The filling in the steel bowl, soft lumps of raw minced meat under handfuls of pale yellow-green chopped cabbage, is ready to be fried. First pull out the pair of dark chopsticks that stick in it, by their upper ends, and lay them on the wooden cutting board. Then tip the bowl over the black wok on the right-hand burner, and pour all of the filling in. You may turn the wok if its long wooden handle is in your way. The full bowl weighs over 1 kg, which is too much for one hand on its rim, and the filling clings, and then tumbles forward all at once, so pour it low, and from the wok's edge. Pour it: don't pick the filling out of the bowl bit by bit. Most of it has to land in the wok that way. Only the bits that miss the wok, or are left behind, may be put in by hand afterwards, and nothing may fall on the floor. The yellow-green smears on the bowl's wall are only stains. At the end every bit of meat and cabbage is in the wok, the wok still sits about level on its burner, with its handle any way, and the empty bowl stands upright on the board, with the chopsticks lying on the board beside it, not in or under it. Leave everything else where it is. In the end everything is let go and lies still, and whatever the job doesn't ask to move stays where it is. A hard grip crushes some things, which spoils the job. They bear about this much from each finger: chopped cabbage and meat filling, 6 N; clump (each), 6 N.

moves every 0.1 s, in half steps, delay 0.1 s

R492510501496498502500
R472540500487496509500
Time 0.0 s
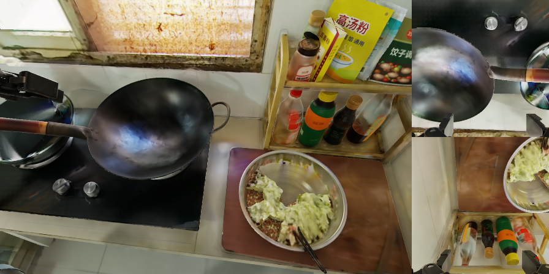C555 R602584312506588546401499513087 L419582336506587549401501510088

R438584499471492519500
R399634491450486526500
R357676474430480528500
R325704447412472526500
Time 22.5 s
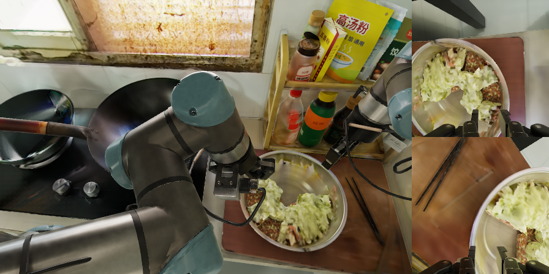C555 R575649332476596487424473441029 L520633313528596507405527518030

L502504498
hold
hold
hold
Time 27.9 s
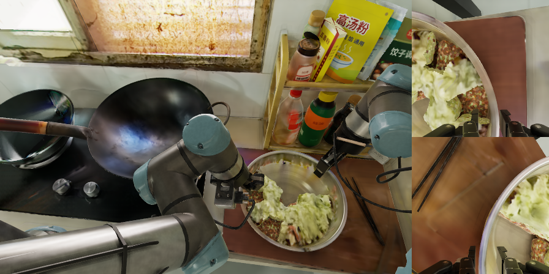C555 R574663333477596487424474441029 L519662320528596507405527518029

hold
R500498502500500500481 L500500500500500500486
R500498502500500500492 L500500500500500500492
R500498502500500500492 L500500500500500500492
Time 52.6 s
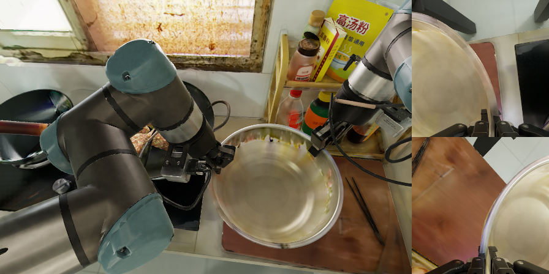C555 R557624326475596489420473447007 L501624316528596505407526525008

R512542499500490500492 L517538483500492500492
R512544499500490500492 L517540485500492500492
R512544499500492500492 L517542485500492500492
R512544499500492500492 L517542485500492500492
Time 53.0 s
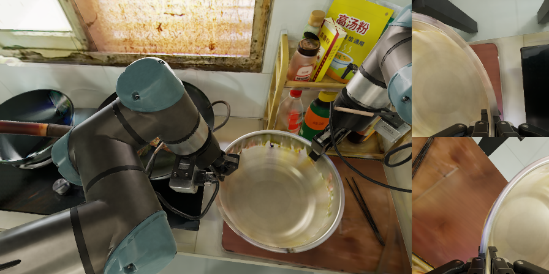C555 R558629325475596488422473444007 L503629314528596505406526521008

R512544499500492500492 L517542485502492500492
R512544499500492500492 L517542485502492500492
R512546499500490500492 L517544485502490498492
R512544499500490500492 L517542485500492498492
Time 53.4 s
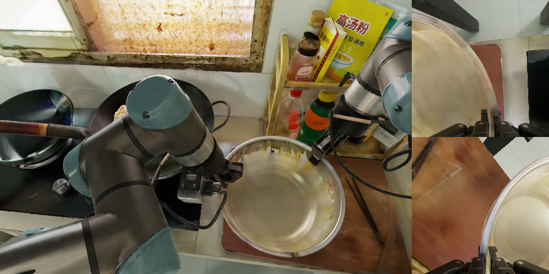C555 R560634325476596487424473441007 L505634312528596507405526518008

R510546499500492500492 L517544486500492498492
R510546499500492500492 L515544489500492500492
R510546499500494500492 L515544489500494500492
R510548499 L515544489500494500492
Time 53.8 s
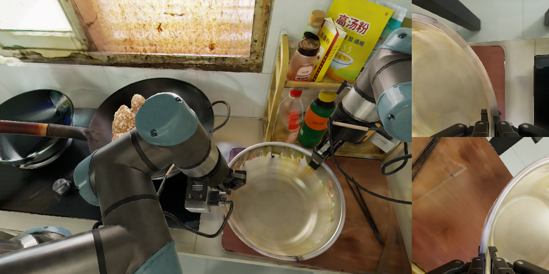C555 R561639325476596486426473439007 L507640310528596507405527515008

R510548499500494500492 L515544491
R510548499 L515546491502494500492
R510548499500494500492 L515546491
R510546499 L513544491502494498492
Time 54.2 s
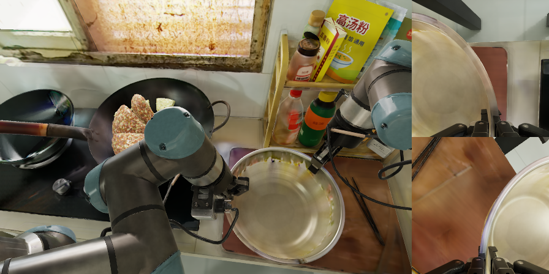C555 R563646325477596486427473437007 L509646309527596508404526513008

R508534497 L511532493
R506532497 L510530495
R506532497 L508528497
R506532499 L506530499
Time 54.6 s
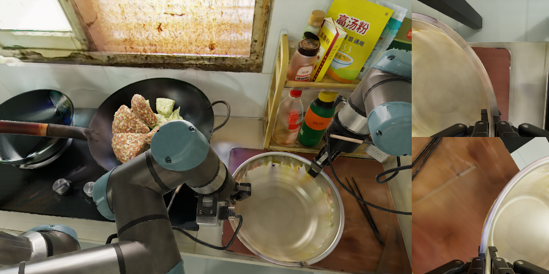C555 R563650325477596485428473436007 L510650308528596509404527511008

R504532500 L506530499
R504530500 L506528499
R504528500 L506526499
R504526500 L506524499
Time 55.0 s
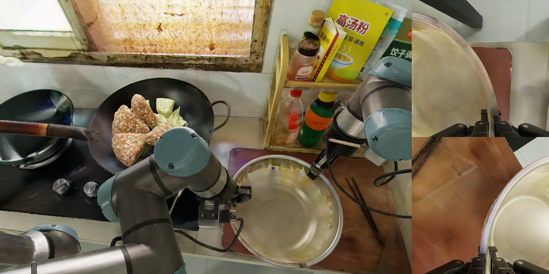C555 R564653325477596485428473436007 L510654308528596509404527511008

R504524500 L506522501
R504522500 L506518501
R504520500 L504516502
R502518500 L504514500
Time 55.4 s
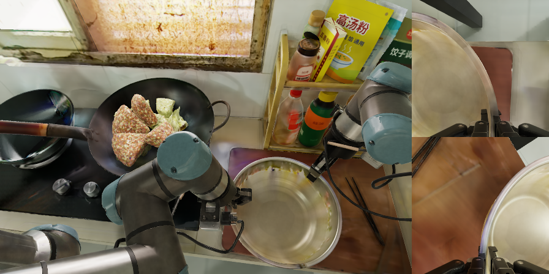C555 R564656325477596485428473436007 L511657308528596509404527511008

R502516498 L504514500
R502514498 L504512500
R502512500 L504510500
R502512500 L504510500
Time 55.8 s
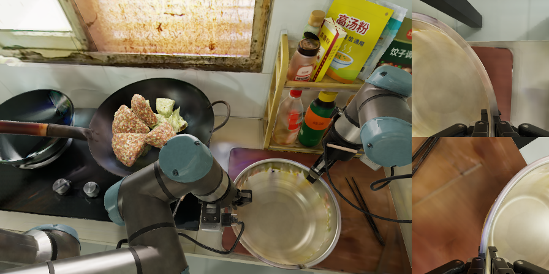C555 R565658325477596485428473436007 L511658308528596509404527511008

R502510500 L504508502
R502510500 L504508502
R502510500 L504508502
R502510498 L504508500
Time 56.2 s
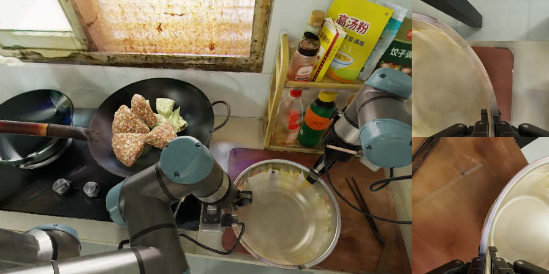C555 R565659325477596485428473436007 L511660308528596509404527511008

R502510498 L502506500
R502510498 L502506500
R502508500 L502506500
R502508500 L502506502
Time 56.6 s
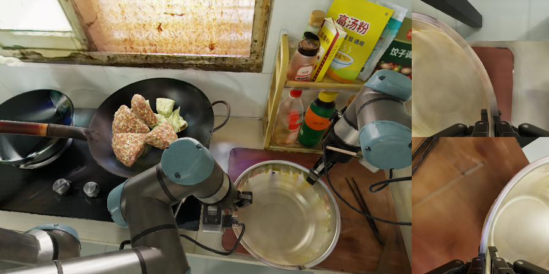C555 R565660325477596485428473436007 L511661308528596509404527511008

R502508500 L504506502
R502508500 L504506502
R500506500 L502506502
R500506500 L502504500
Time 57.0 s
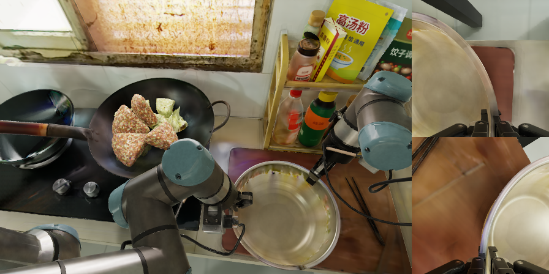C555 R565661325477596485428473436007 L511661308528596509404527511008

R500504498
hold
hold
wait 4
R498498500500498500522 L500498502500500500522
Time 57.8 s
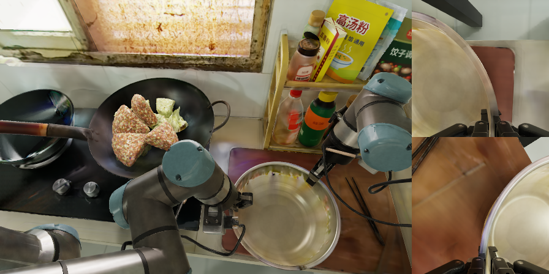C555 R565662325477596485428473436007 L512662308528596509404527511008

R498498500500498500522 L500498502500500500522
R500498500500498500522 L500498502500500500522
R500498500500500500522 L500496500500500500522
R504484504502500498516 L496484500500500500510
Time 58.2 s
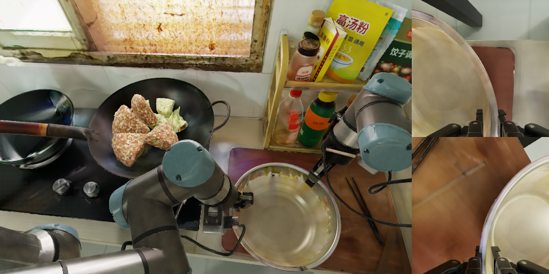C555 R565662325477596485429473435028 L512662308528596509404527511030

R506470505 L494470499
R513448511 L488448497
R517430513 L481430494
R523404516 L475406492
